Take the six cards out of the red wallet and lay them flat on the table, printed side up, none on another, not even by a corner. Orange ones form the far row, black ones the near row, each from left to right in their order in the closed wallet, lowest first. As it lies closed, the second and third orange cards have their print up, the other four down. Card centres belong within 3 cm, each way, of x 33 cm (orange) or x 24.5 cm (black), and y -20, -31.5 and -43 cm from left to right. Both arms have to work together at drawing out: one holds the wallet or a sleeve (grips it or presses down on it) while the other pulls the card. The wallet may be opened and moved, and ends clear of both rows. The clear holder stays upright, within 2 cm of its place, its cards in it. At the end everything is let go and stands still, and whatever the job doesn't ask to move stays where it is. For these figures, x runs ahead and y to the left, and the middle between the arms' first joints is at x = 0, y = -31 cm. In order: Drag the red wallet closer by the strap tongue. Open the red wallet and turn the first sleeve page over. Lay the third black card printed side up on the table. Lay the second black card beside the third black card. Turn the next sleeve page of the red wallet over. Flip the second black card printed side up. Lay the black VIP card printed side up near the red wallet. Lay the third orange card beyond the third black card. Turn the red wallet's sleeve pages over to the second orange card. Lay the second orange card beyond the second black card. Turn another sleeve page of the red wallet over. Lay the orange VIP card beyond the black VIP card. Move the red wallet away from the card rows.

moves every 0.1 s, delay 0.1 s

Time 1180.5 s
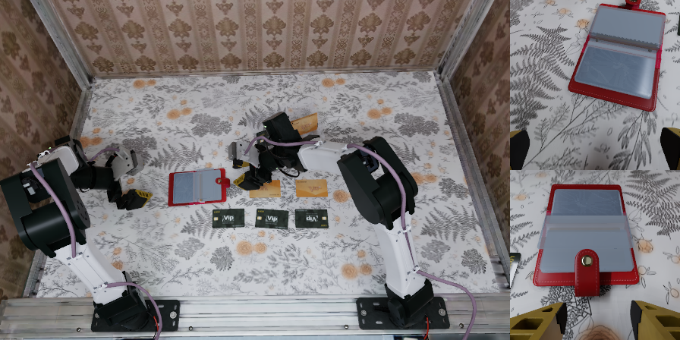C560 R479730379418558499496497600045 L423724373571564528535502406093

R481517492496498501500 L514481493501501488500
R483517493496498500500 L514481493501501488500
R488517494496499500500 L514481493501501488500
R494517495496499499500 L514481494500500488500
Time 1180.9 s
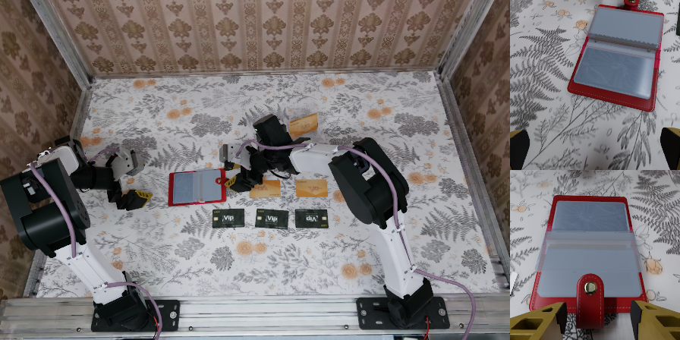C560 R474730378417556497494497600045 L423724373572564528535502406093

R499518496496500499500 L514481493500500487500
R500518496496500498500 L513481493500500487500
R500518496496499498500 L514481493500500487500
R501519496496499498500 L514481494500500488500
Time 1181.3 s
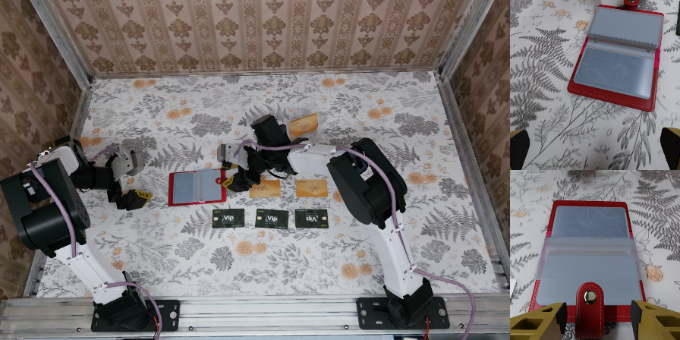C560 R472730378417555497495497600045 L423724373572564528535502406093

R501519496496499498500 L513481494500500488500
R501520495496499498500 L513481494500500488500
R501520495496499498500 L513481494500500488500
R501520495496499498500 L513481494500500488500
R501520495496499498500 L513481494500500488500
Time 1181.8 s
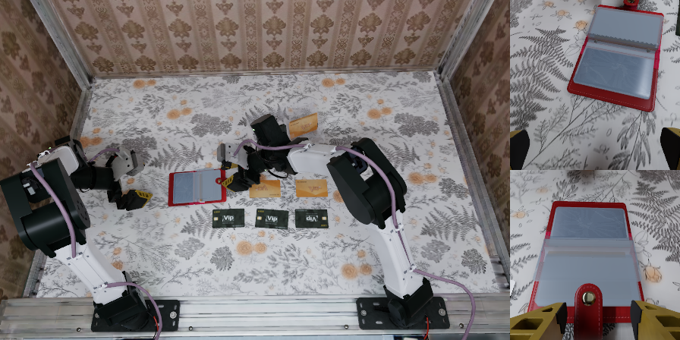C560 R472729378416555497495497600045 L424724373572564528535502406093

R501520495496499498500 L512482495501500489500
R501517495496499498500 L510484496501500490500
R501509496497499499500 L507487498502500493500
R500502497 L506488498502500494500
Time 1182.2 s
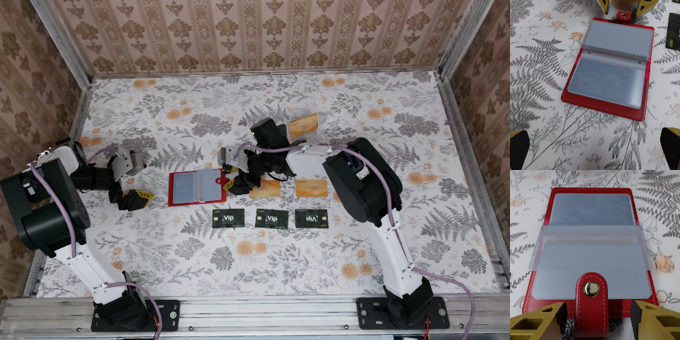C560 R473734378418557496495500600045 L426722372576560527534499406093

R500499497 L505489499502500495500
R500499497 L504490499501499495500
R500499497 L504490499501499495500
R500499497 L504490499501499495500
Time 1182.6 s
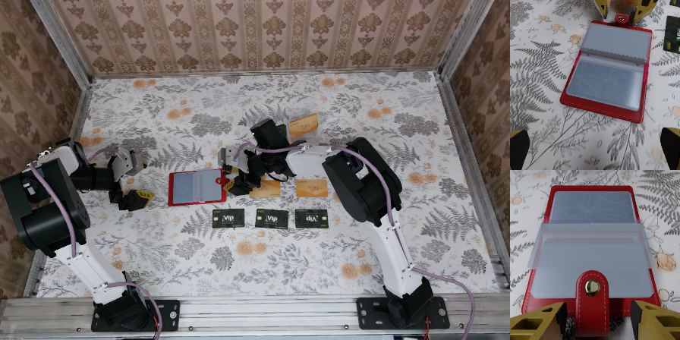C560 R473735378418557496495500600045 L426722372576559527534499406093

R500499497 L504490499501499495500
R500499497 L504490500501499495500
R500499497 L504490500501499496500
R500499497 L504490500501499496500
R500499497 L503491499501499496500
R500499498 L503490500501499496500
L503490500501499496500
L503490500501499496500
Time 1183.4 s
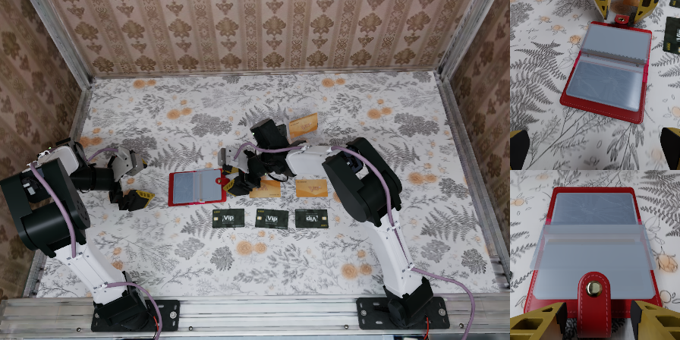C560 R473734377417556495494500600045 L426722372576559527534499406093

L504491499501499496500
R496498498 L504491499501499496500
R492495497 L503491500501499496500
R488496497 L503492500501499496500
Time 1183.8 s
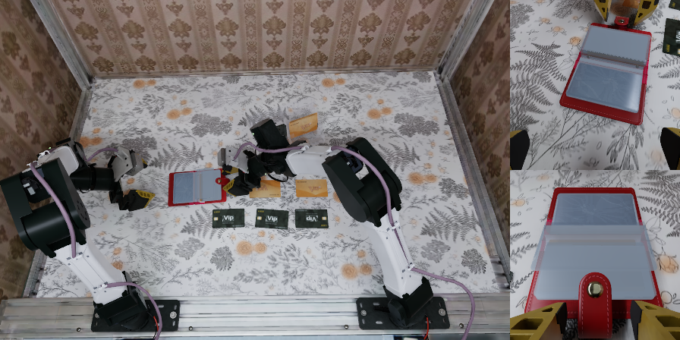C560 R472734377417556495494500600045 L426721372577558527534499406093

R485497498 L503492499501499497500
R489503500 L502492500501500497500
R494509502 L502493499501499497500
R499515503499502497500 L502493500501499497500
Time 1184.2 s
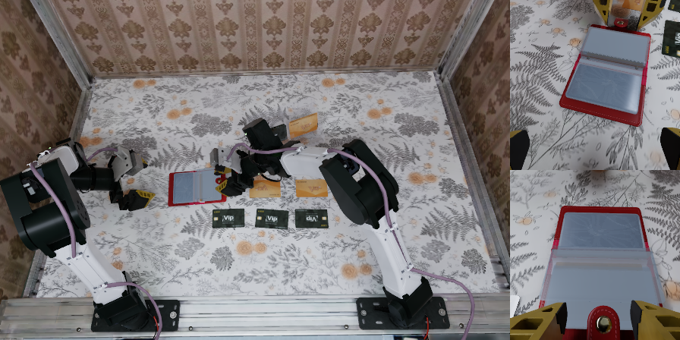C560 R468732375416555493492500600045 L426721372577558527534498406093

R500516505500503498500 L502493499501500497500
R500512505501503498500 L502493500501500497500
R500508506501502499500 L502493500501500497500
R502505506502502499500 L503494500502499497500
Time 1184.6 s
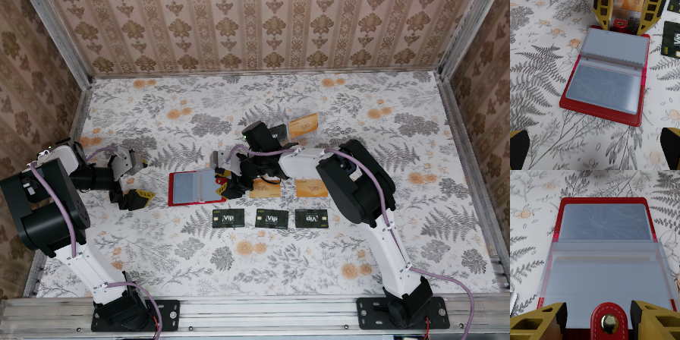C560 R468734375417556492492502600045 L426721372577558527534498406093

R505505506502502499500 L503495499501499497500
R507504506502502499500 L502495499
R508504506502502499500 L502495499
R507498504 L502495499
R506492504 L503495499
R503485504 L503495499
R500479503 L503495499
R500478504 L502495499
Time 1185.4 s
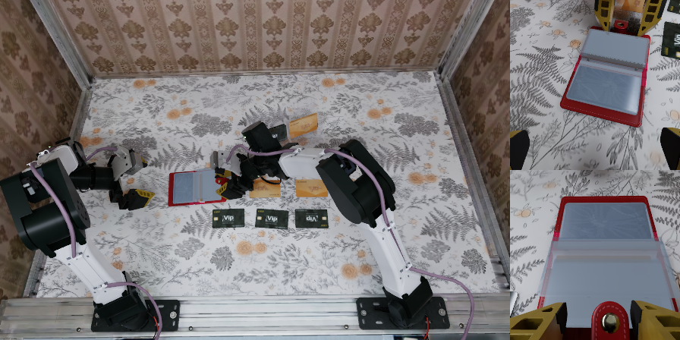C560 R468735374418556491492503600045 L426721372577558527534498406093

R499478505503502500500 L502495499
R501479507504502500500 L502496499
R502480506504502500500 L502496499
R501480507504502501500 L502496499
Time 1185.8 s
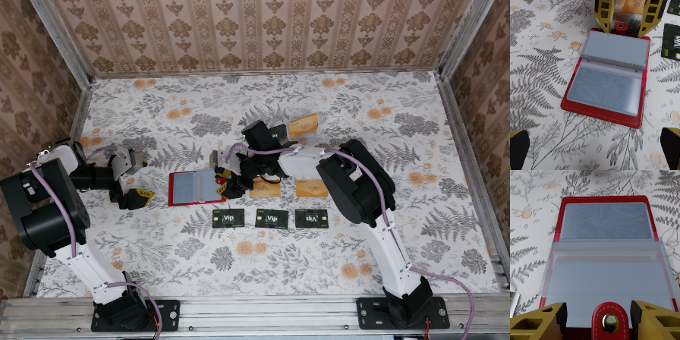C560 R468734375418557491492504600045 L427720372578557527534499406093

R501480507504502501500 L502496499
R501480507504502501500 L502496499
R501480507504502501500 L502496499
R501480507504502501500 L502497498
R501480507504502501500 L502498498
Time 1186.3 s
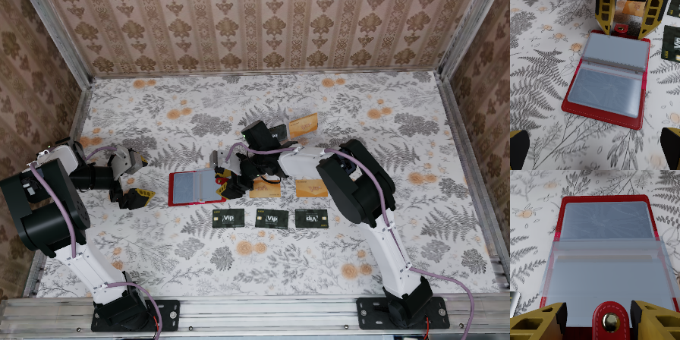C560 R468734374418557491492504600045 L427720372578556528534499406093

R500481506504502501500 L501500498
R500486505503502500500 L501501497
R500495503 L501502497
R502502502 L501502497
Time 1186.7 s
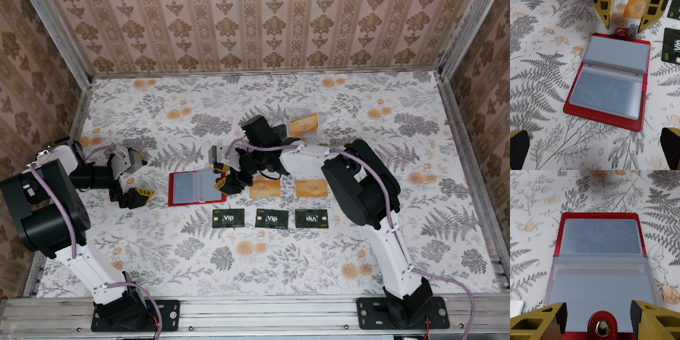C560 R467728376417555493492501600045 L427719372578556528534500406093

R502504501 L501502497
R502504501 L501502497
R501504501 L501502497
R501503501 L501502497
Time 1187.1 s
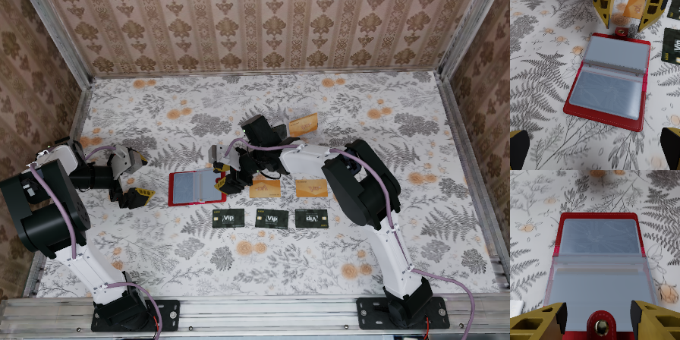C560 R468729376417556494493501600045 L427719372578556528534500406093

R501503501 L501502497
R502503501 L501502497
R501503501 L501501498
R501503501
R501503501
R502503501
R493503501
R485503500
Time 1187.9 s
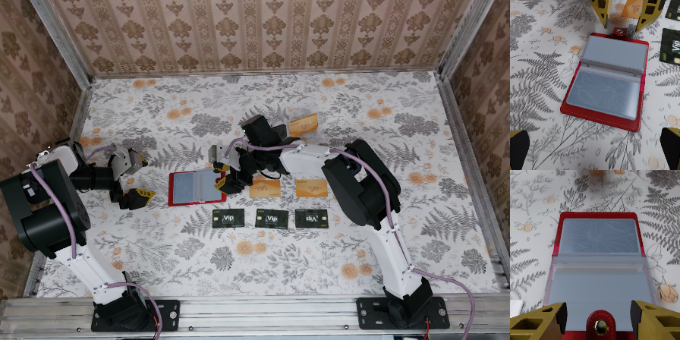C560 R468729376417556494493501600045 L427719372578556528534499406093

R478504500
R474509497
R478521496497500497500
R484532497496501496500
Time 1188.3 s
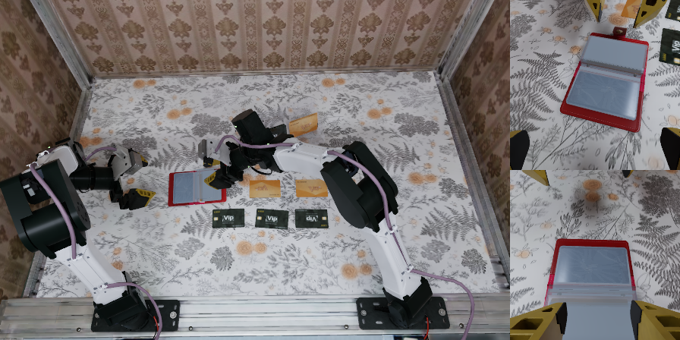C560 R460721376415553496493496600045 L427719372578555528534499406093

R494543498495502494500
R501545499495502494500
R503541500496501496500
R505539500497501497500
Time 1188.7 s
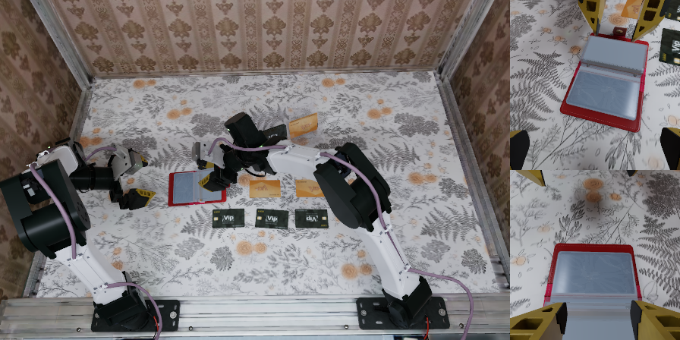C560 R458724376416554495493498600045 L427719372578555528534499406093

R507539500497501497500
R508541498497501497500
R507541497497500497500
R507540498497500497500
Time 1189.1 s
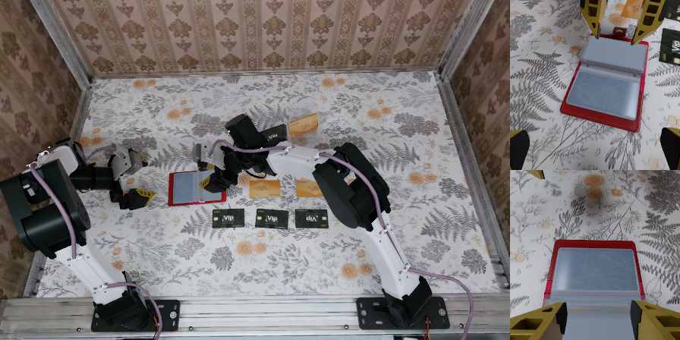C560 R458726376416555495493498600045 L427719372578555528534499406093

R507537499498500498500
R508535500498500498500
R511535500498500498500
R512533500498500498500
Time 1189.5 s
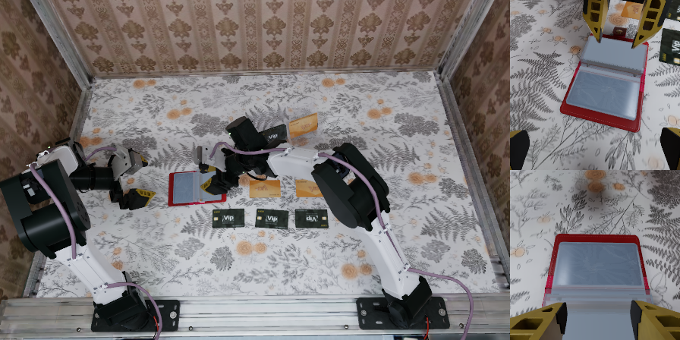C560 R459728375417555495493499600045 L427719372578555528534499406093

R513533500498500498500
R512530499
R511523499
R510517498
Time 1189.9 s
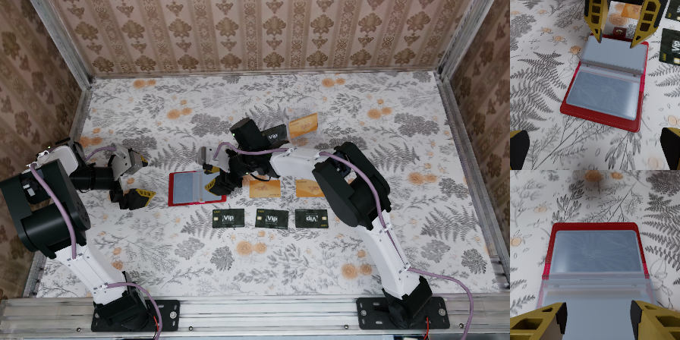C560 R461730376417556496495500600045 L427719372578555528534499406093

R512512498
R513507498
R518506498
R520504498
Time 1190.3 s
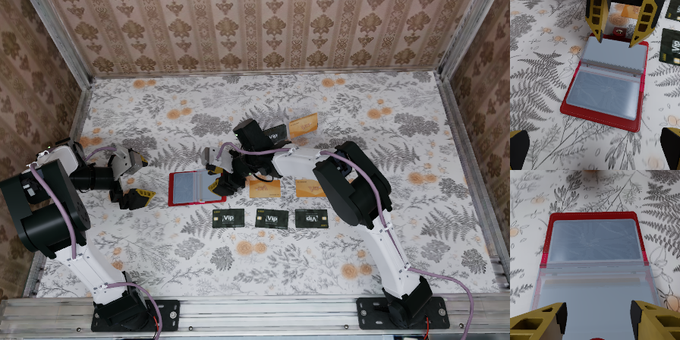C560 R464732376418557496496501600045 L427719372578555528534499406093

R518503497500497501500
R516504496501497501500
R514506494500497501500
R514508492500496501500
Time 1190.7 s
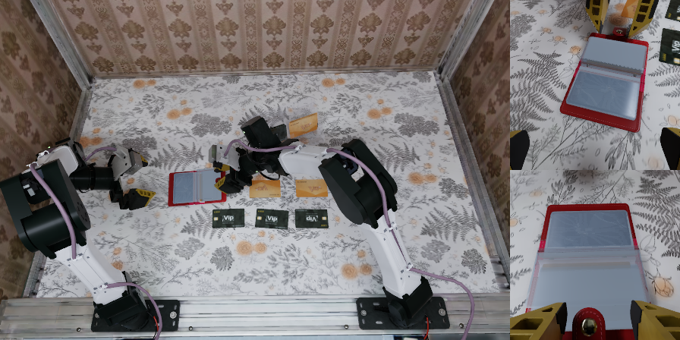C560 R468732378418557497497501600045 L427719372578555528534499406093

R511507494500496501500
R509508495501497501500
R508510495501497501500
R507510494500497501500
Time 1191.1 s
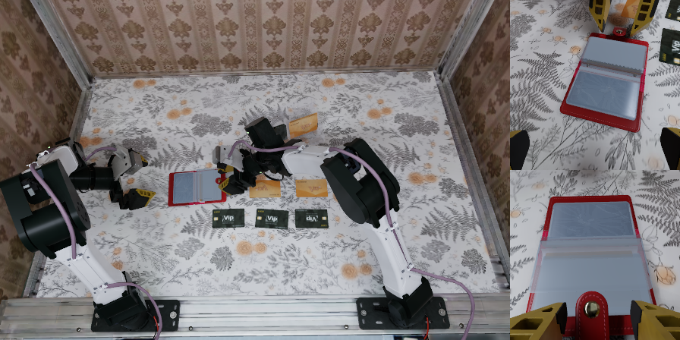C560 R470733377418557496496502600045 L427719372578555528534499406093

R505507495501497502500
R505506496501497502500
R504506496501497502500
R504506496501497502500
R504506496501497502500
R504506497501497502500
R504506497501497502500
R504506497501498502500
R504506496501498502500
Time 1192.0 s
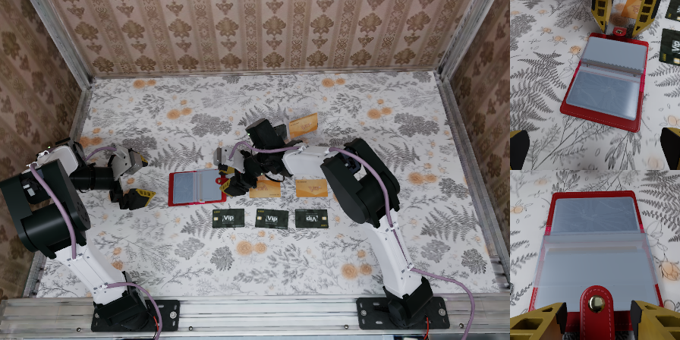C560 R471734377418558495496502600045 L427719372578555528534499406094

R504506496501498502500
R504506497501498502500
R503504498502498502500
R503504498502498502500
R503504498502498502500
R503504498502498502500
R503504498502498502500
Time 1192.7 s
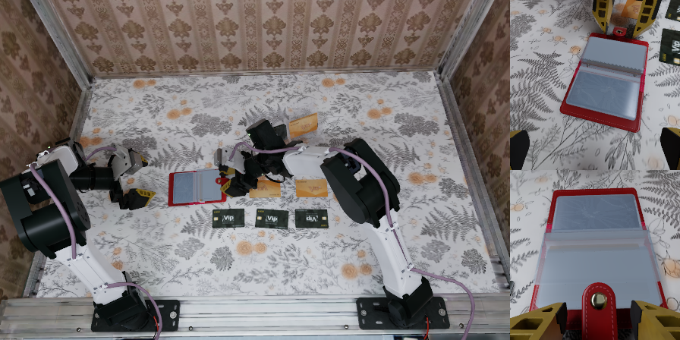C560 R471734376419558495496503600045 L427719372578555528534499406094

R502503498502498502500
R501501499501498502500
hold
hold
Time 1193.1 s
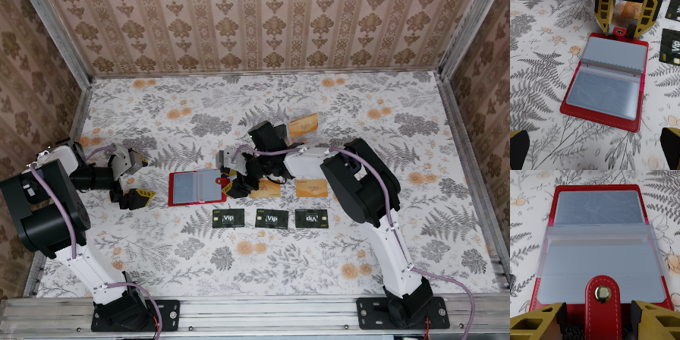C560 R472735376418557495495502600045 L427719372578555528534499406094

hold
hold
hold
hold
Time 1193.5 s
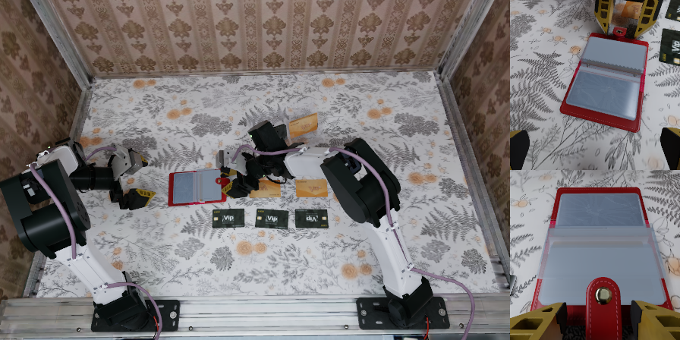C560 R472735376418556494494501600045 L427719372578555528534499406094

hold
hold
R501502500500500505500
R501502501499500510500
R501502501499500514500
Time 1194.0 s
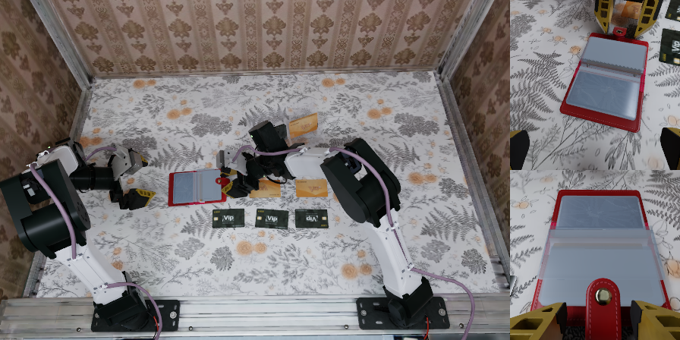C560 R472735376416554494493500600045 L427719372578555528534499406094

R499500503498501516500
R497500502498501512500
R496503501497500507500
R496508500496500503500
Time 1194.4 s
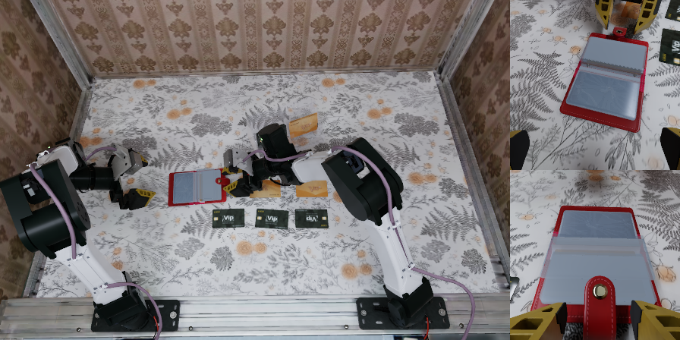C560 R472732376410542495493497600045 L427719372578555528534499406094

R498512499495501500500
R499515499494501499500
R500516499494501498500
R500517498494501498500
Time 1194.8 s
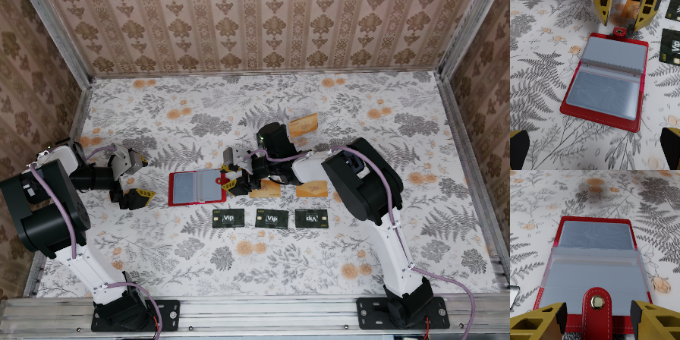C560 R472731377408540495492496600045 L427719372578555528534499406094

R500517499494502498500
R500517499494502498500
R501518499494502497500
R501519499494502497500
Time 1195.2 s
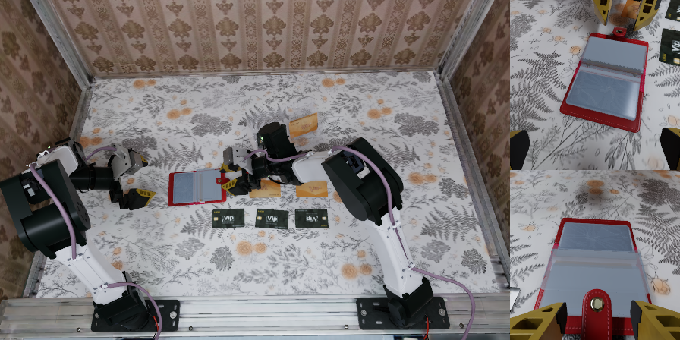C560 R471730377408539494492496600045 L427719372578555528534499406094

R501519498494501497500
R501519498494501497500
R501519498494501497500
R501519499494502497500
R501519499494502497500
R501517499495502497500
R501514499496501498500
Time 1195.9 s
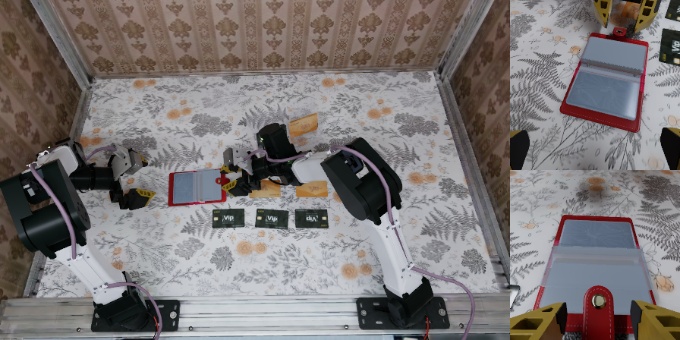C560 R472731376408539494492497600045 L427719372578555528534499406094

R500513499496501498500
R500513499496501498500
R500513499496501498500
R501513499496501498500
R501513499496501498500
R500511500496501498500
R500509500497501498500
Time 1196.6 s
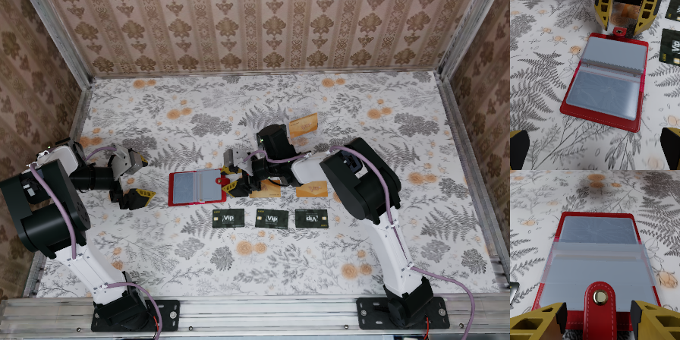C560 R472733376409540494492498600045 L427719372578555528534499406094

R500508500497501499500
R500508500497501499500
R500508500497501499500
R500508500498501499500
R500507500
R500506500
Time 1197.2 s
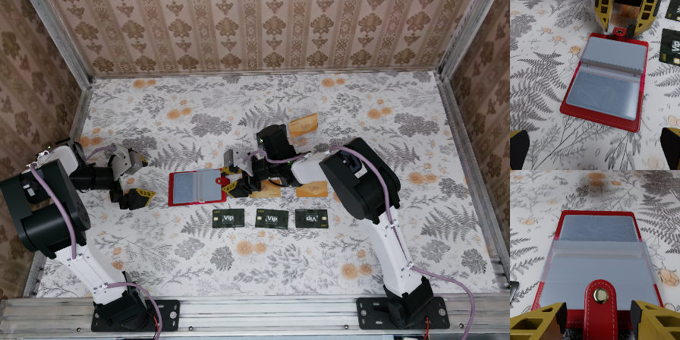C560 R472734376409540494493499600045 L427719372578555528534499406094

R500504500
R500504500
R500504500
R500504500
R500504500
R500504500
R500504500
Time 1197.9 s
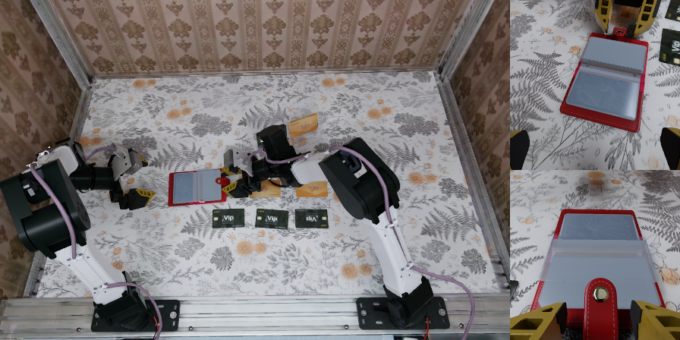C560 R472734376409540494493500600045 L427719372578555528534499406094

R500503500
hold
hold
hold
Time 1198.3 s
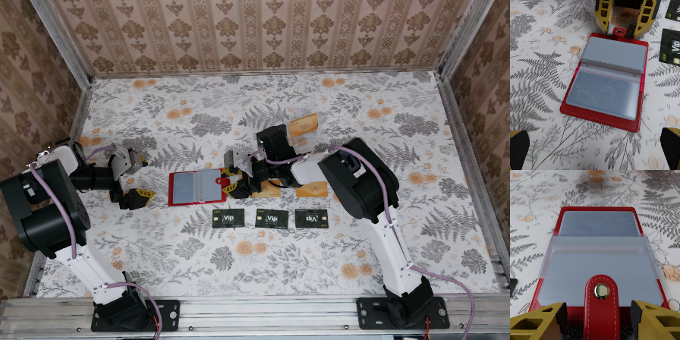C560 R472735376409540493493500600045 L427719372578555528534499406094

R499501501500501497500
R499502501500501494500
R498502500500501494500
R498501501500501495500
R495497502501500497500
R492495502
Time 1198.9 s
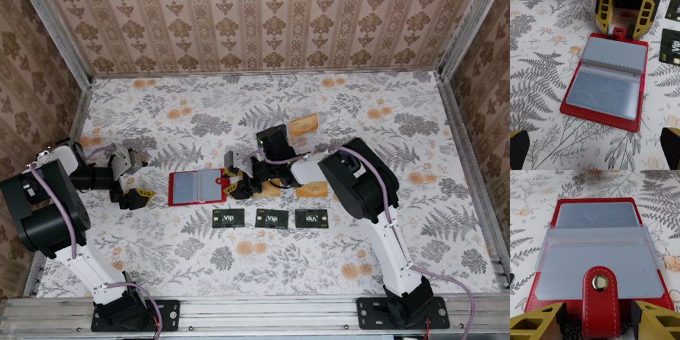C560 R473736376410543494495502600045 L427719372578555528534499406094

R490496501
R489497500
R489499499
R490499499
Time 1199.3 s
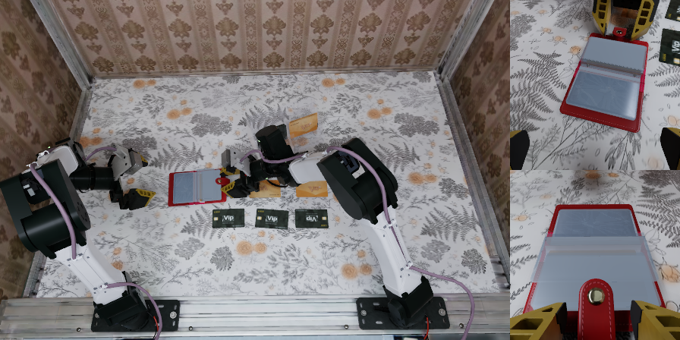C560 R471735377410543495494501600045 L427719372578555528534499406094

R490497499
R491495500
R491494500
R492493500
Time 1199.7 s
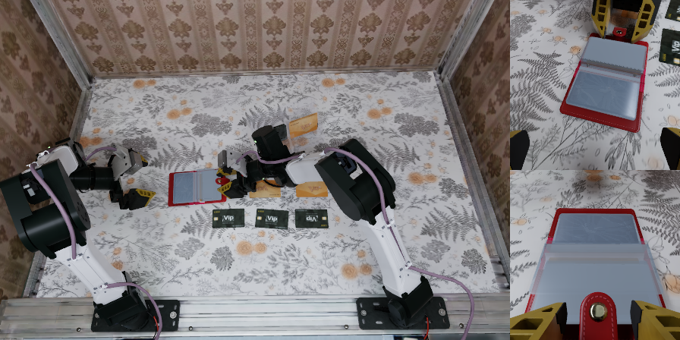C560 R468735377410543495494500600045 L427719372578555528534499406094

R493492500
R493490500
R494491500
R495492500
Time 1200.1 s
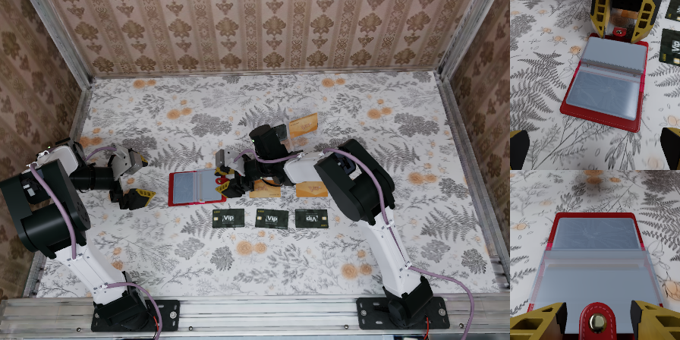C560 R467734376410543494494500600045 L427719372578555528534499406094

R496492500
R496492500
R496492500
R496492500
R496492500
R496492501
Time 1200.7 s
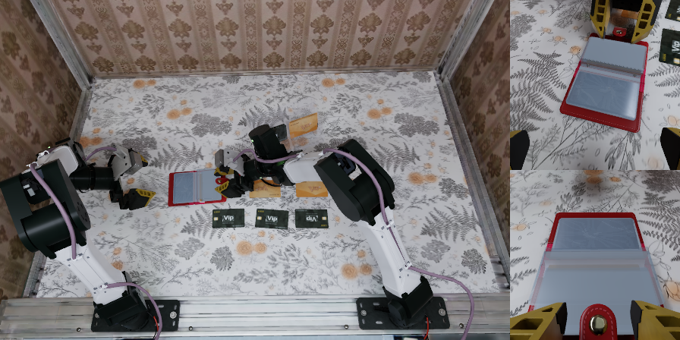C560 R467734376410544494494501600045 L427719372578555528534499406094

R496491501
R497492501
R499493501
R499493501
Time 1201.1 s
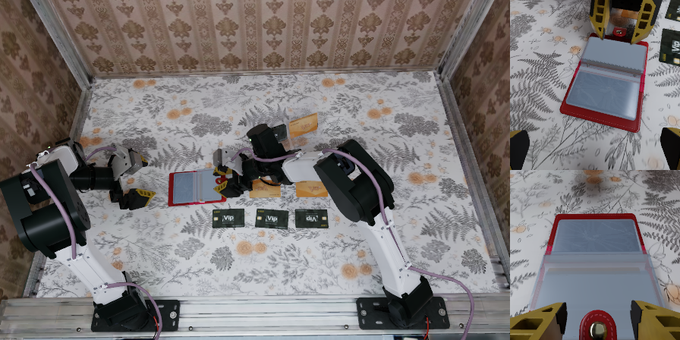C560 R466734376411545494494501600045 L427719372578555528534499406094

R499493501
R498493501
R498492501
R498492501
R498492501
R498492501
R498492501
R501495501502500497500
R504497501502500493500
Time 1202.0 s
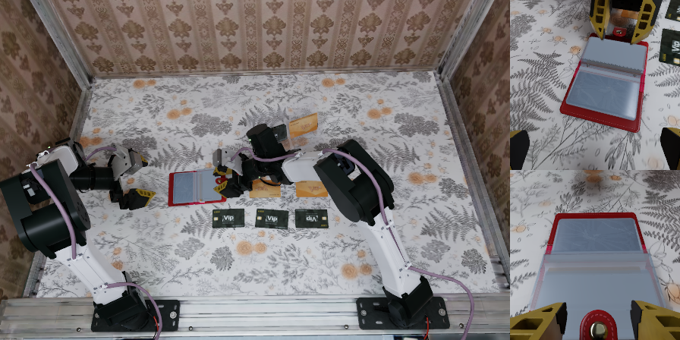C560 R466734376411546494494502600045 L427719372578555528534499406094

R506498501502500491500
R506499500503499488500
R506499499504498486500
R505499499505498485500
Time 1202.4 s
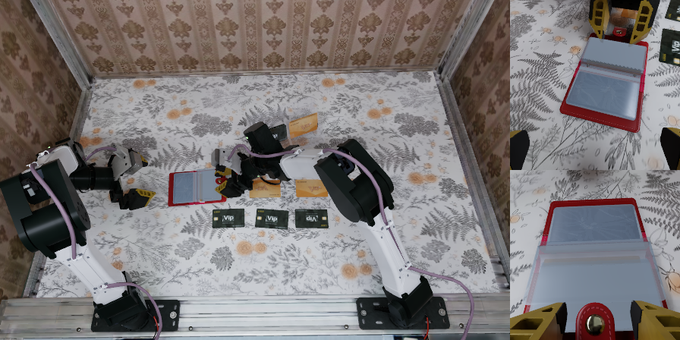C560 R467735377416554494496504600045 L427719372578555528534499406094

R505500498504498485500
R506500497503498489500
R506499497503498493500
R506500497502498496500
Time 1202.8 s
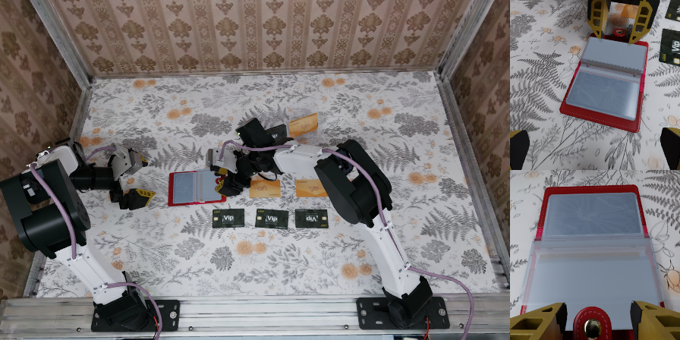C560 R467736377423564495496502600045 L427719372578555528534499406094

R505499498502499497500
R504499498502499498500
R504498498
R504498498
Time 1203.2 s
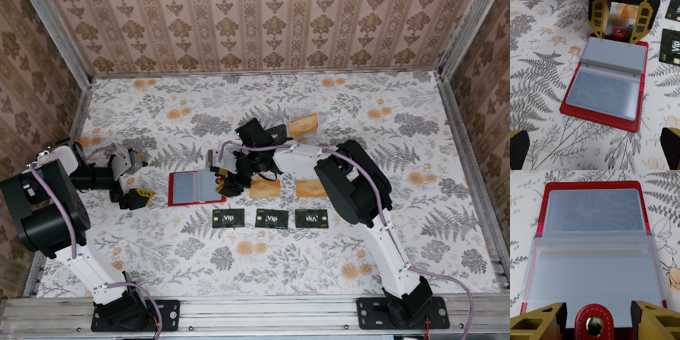C560 R467736377424564495495502600045 L427719372578555528534499406094

R504498498
R504498498
R504499498
R504498498
R504498498
R503498498
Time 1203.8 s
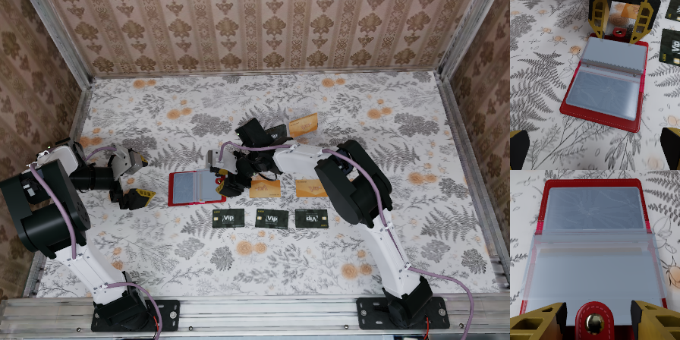C560 R468736377425565496495501600045 L427719372578555528534499406094

R503498498
R502498498
R502498498
R502498498
R502498498
R502498498
R502498498
R502498499
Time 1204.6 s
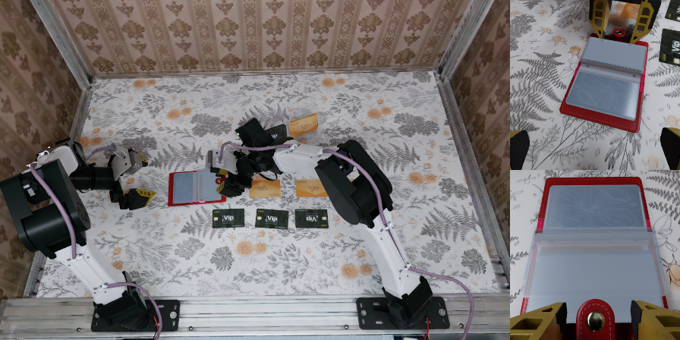C560 R468736377425566496495501600045 L427719372578555528534499406094

R501499499
hold
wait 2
R499499499
R497498499
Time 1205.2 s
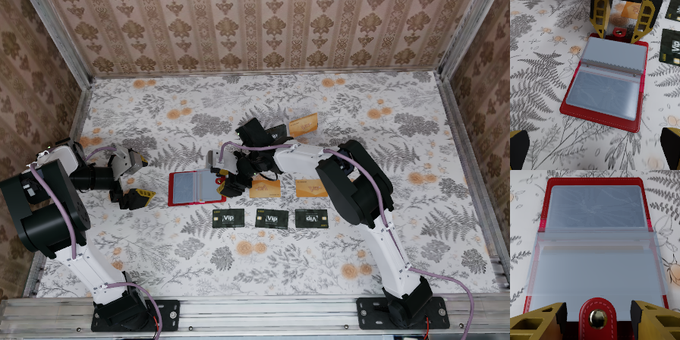C560 R468736376425566496494501600045 L427719372579555528534499406094

R494496499
R492496499
R490495500
R489495501
R487494503
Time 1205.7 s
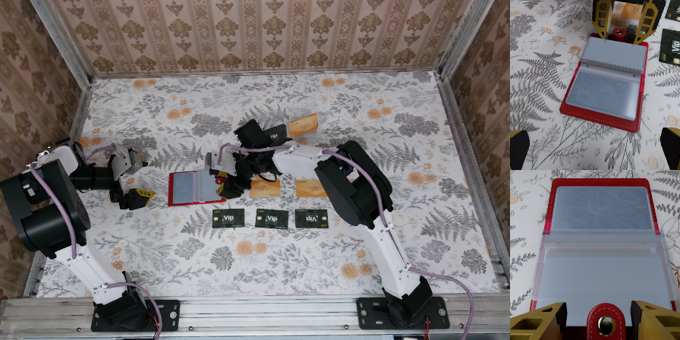C560 R468736375426566495493501600045 L427719372579555528534499406094

R485493505
R487494505
R487497504
R487501503
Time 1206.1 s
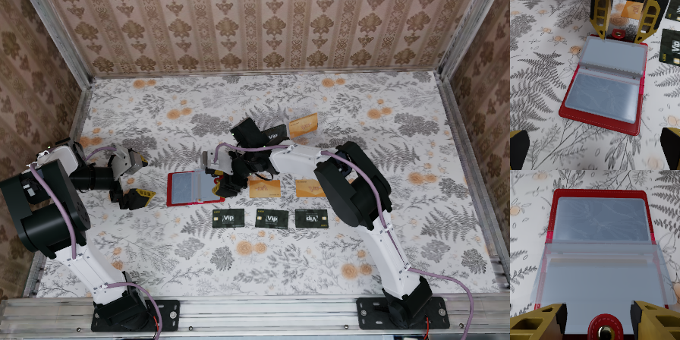C560 R465733375425566495493499600045 L427719372579555528534499406094

R488501503
R489503503
R493507502497502499500
R495509503497502499500
